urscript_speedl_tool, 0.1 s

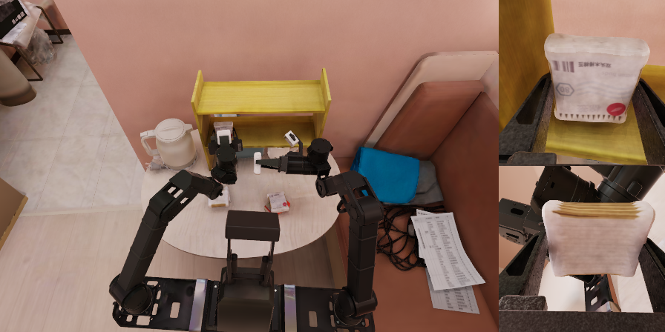R 18 763 534, -100 0 6, 3 87 50, 73. L -103 798 702, -12 1 99, 99 -1 12, 63. Camera 1010, -1 82 57, 100 2 0

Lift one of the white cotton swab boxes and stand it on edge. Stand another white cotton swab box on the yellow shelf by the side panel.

speedl(in_tool([0.000, 0.000, 0.000, 0.00, 0.00, 0.00]), a=5) # right
rq_move(173) # right
speedl(in_tool([-0.008, -0.006, 0.111, 0.02, 0.01, -0.03]), a=5) # left
rq_move(197) # left
